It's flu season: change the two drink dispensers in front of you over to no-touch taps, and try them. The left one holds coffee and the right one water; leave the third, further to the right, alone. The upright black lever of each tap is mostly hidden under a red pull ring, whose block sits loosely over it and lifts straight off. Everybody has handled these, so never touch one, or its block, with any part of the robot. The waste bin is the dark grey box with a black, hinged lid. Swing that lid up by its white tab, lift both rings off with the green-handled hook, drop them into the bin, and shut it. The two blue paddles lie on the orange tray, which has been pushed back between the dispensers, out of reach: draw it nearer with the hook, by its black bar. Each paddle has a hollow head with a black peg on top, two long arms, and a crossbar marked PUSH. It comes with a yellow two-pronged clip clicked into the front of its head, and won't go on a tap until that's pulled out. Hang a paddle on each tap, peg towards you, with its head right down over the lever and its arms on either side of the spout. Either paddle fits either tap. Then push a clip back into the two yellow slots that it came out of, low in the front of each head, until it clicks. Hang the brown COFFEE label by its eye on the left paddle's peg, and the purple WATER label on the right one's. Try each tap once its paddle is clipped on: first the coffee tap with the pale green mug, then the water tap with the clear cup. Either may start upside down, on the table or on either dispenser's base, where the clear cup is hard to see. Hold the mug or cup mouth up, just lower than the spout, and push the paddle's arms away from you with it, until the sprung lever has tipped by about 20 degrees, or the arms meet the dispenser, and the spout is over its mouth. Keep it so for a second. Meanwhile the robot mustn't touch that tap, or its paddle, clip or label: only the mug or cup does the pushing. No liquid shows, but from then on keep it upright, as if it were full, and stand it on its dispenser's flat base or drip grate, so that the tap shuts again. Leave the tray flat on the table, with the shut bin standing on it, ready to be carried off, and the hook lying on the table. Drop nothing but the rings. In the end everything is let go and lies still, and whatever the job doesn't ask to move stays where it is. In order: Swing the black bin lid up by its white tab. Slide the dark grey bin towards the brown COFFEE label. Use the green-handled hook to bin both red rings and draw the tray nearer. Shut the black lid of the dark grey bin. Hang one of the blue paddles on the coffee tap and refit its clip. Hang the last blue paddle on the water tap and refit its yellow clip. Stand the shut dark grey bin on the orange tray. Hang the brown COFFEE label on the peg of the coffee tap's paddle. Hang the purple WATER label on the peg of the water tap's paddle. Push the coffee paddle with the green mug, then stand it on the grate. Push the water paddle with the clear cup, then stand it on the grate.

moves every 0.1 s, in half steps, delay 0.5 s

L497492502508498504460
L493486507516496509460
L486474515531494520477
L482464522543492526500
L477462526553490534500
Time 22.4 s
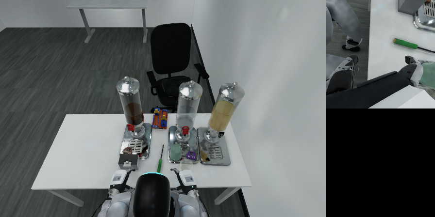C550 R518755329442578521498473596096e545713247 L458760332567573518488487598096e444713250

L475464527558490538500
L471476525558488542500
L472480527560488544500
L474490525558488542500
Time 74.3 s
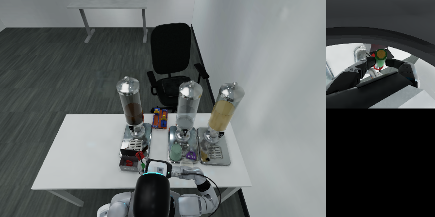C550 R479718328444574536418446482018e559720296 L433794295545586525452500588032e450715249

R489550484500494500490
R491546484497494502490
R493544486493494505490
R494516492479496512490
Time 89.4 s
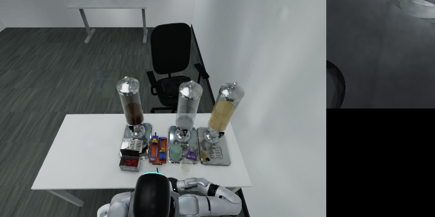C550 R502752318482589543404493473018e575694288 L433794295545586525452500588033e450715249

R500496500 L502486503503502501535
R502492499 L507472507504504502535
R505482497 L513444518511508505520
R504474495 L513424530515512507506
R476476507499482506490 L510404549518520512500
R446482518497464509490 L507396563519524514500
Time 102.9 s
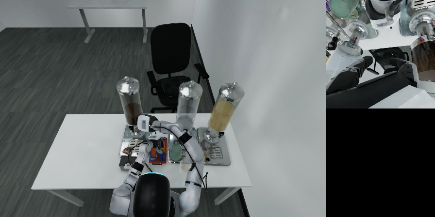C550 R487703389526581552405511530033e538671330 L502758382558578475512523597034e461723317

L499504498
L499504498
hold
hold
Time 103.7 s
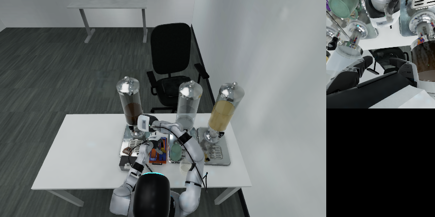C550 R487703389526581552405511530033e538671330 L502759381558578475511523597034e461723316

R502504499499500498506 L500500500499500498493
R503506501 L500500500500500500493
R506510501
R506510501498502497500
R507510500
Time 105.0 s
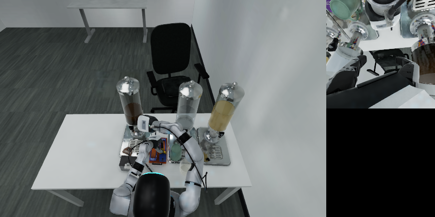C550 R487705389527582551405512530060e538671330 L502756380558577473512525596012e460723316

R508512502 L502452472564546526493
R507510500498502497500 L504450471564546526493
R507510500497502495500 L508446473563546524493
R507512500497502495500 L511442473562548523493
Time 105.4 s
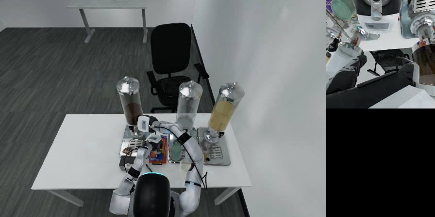C550 R487705389527582550405513530060e538671330 L499749375544588484526504596012e454726311

R507514500497502495500 L512436475562548523493
R507512500 L513434474559548522493
R507512500 L518428473559550522493
R509512499497502495500 L520426472556550522493
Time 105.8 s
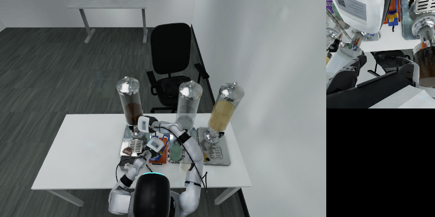C550 R488706389528582549406515530060e537671330 L499744369527596507553479582012e444727303

R510514500497502495500 L522420472555550523493
R509516499497502495500 L523414474555550523493
R507512500 L530416472553552524493
R507514500498502494500 L530422470550552526493
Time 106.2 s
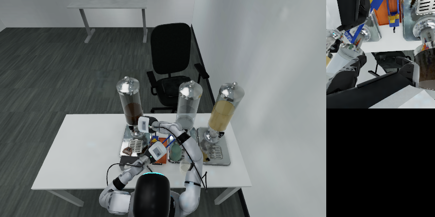C550 R488707388530582549406516530060e537671330 L500735363518592534578466552012e434722301

R507514500497502495500 L533432467545552527493
R509516499497502495500 L532442466540552530493
R509514499497502495500 L529470468534552535493
R509512499 L521496474527550539493
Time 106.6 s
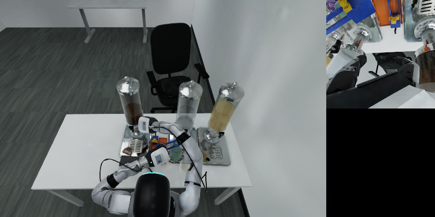C550 R489708388531582548406518530060e536671330 L504725358519583553593467518012e428716303

R510514500497502495500 L498538497520542550493
R509514499497502495500 L479562519519538555493
R509514499497502495500 L456576550516528562493
R507512500 L443580569518520565493
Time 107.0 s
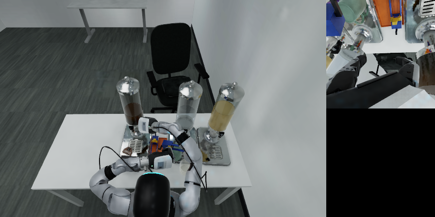C550 R489709388532582547407519530060e536671331 L511712350529567569595489471012e426704313

R507514500497502495500 L435564586519510567493
R509514499497502495500 L434550592523504565493
R509516499497502495500 L436532593527498564493
R510512500 L440526590529494563493
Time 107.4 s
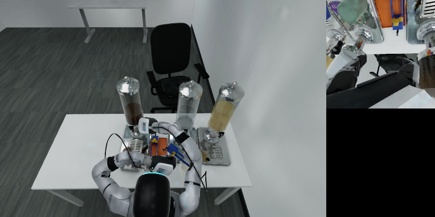C550 R489710388533582546407521530060e536671331 L512719346531566569579522443012e430695322

R510514500497502495500 L447512588533488562493
R510516500497502495500 L452498589539484560493
R510514500497502495500 L460484579540480548493
R510510500 L468474570538480537493
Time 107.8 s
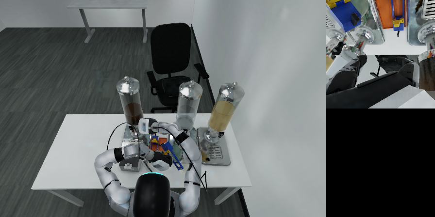C550 R490711388535582545407522530060e535672331 L502729357512564576555559441012e437682328

R509512499 L477470555530482523493
R507510500 L487470545525486515493e541474493
R508510502 L492472535517490503493e523476491
R508510502 L495480525509492499493
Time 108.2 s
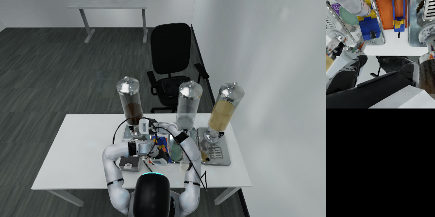C550 R490712387535583544408524530060e535672331 L495732368490549587525585455012e449668331

R508510502 L501486519505492494493
R508510502 L502482520505494494493
R508506502 L505480518507494493493
R506504501 L505478521507494493493
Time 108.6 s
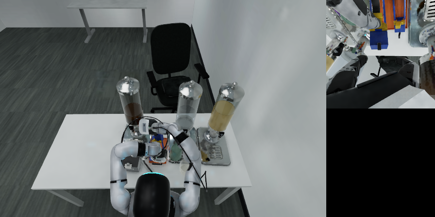C550 R490712387536582544408524530060e535672331 L492731374479533592510594469012e458666332

L505480518508496494493
L505486511505498497493
L505492507
L501496504
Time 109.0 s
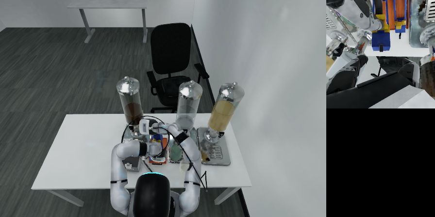C550 R491713387536582543408525530061e535672331 L491731375478532592509595469012e460664332

hold
hold
hold
R505514507496498498500
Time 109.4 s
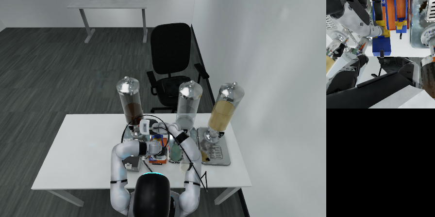C550 R491713387537582543408525531061e535672331 L491729377476531592513595472012e460664332

R510528515493498500500
R516536520492496498500
R516530520494496499500
R514522513
R512518511
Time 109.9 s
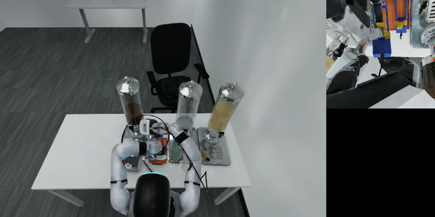C550 R491713387537583543408525530061e535672331 L491728377476530592513595472012e460664331

R508514509
R508518509
R509518506
R507518507
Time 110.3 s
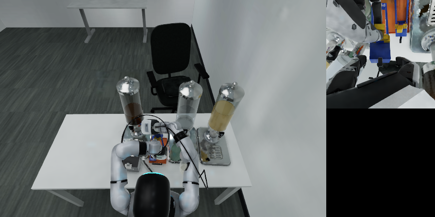C550 R493719390536584540407526527061e531673331 L491728377476530592513595472012e460664331

R506514505
R507512507
R505510504
R505506504
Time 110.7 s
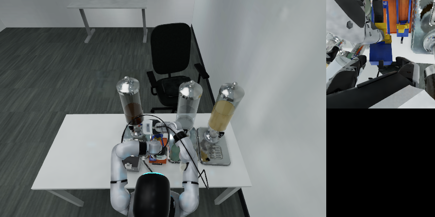C550 R494722392536584540407526527061e530674332 L491728377476530592513595472012e460664331

R503504501
hold
hold
hold
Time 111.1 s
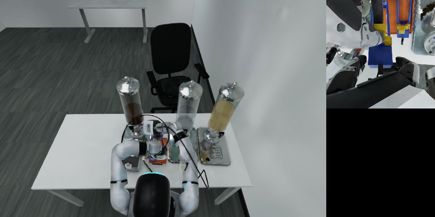C550 R495724392536584540407526527061e530675332 L491728377476530592513595472012e460664331

hold
hold
hold
hold
